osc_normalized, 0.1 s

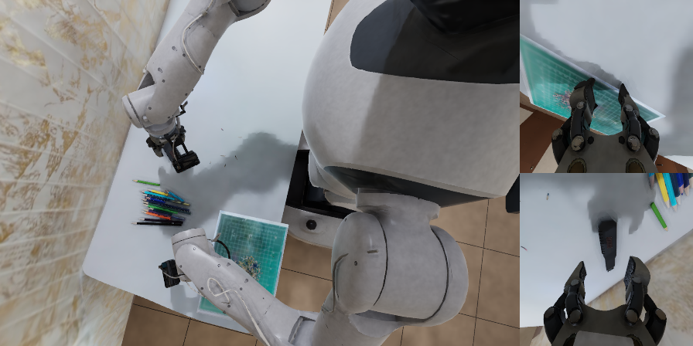R 480 55 81, 14 13 -98, 75 63 19, 71. L 299 373 17, -1 20 -98, 48 -86 -17, 39. Camera 170 210 851, 3 -15 -99, -98 -18 0

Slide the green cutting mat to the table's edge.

[0.003, 0.015, -0.010, -0.004, -0.011, 0.027, -0.17, -0.014, 0.001, 0.000, 0.000, 0.000, 0.000, 0.33]
